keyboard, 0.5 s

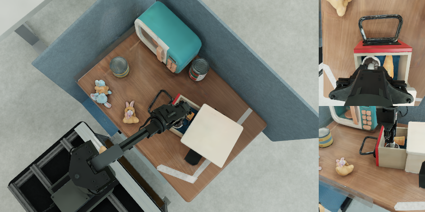R 54 842 104, 1 100 -3, 58 2 82, 22. Camera 947, 0 99 17, 100 0 0

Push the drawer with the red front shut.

> a42 f9 w52 k11 q1 l18
